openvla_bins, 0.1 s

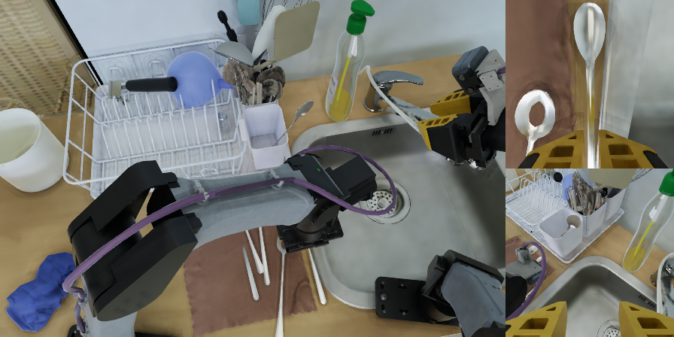R 250 -71 539, -63 -24 74, 65 -69 33, 30. L 99 128 717, 9 42 90, 97 -23 1, 5. Camera 882, -5 -48 -88

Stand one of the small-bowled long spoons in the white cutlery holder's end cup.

128 128 128 128 128 128 82 127 119 122 138 136 135 0
